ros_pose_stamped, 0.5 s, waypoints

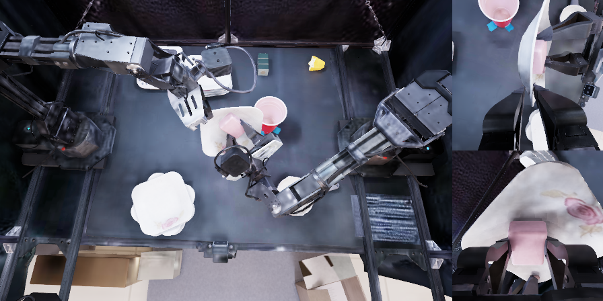R -41 -32 229, 89 43 -14, -42 69 -59, 35. L -31 33 283, 6 -43 -90, -92 -38 12, 8. Camera -314 -22 805, 35 2 -94, 3 -100 -1
right_pose: {position: {x: -0.0407, y: -0.0320, z: 0.2286}, orientation: {x: -0.391, y: 0.647, z: -0.063, w: 0.652}}
right_gripper: {position: 0.0351}
left_pose: {position: {x: -0.0313, y: 0.0332, z: 0.2834}, orientation: {x: 0.817, y: -0.533, z: 0.143, w: 0.167}}
left_gripper: {position: 0.0083}

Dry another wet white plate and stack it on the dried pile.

right_pose: {position: {x: -0.0347, y: -0.0668, z: 0.2586}, orientation: {x: -0.387, y: 0.648, z: -0.073, w: 0.652}}
right_gripper: {position: 0.0000}
left_pose: {position: {x: -0.0333, y: 0.0351, z: 0.2834}, orientation: {x: 0.817, y: -0.532, z: 0.140, w: 0.172}}
left_gripper: {position: 0.0000}
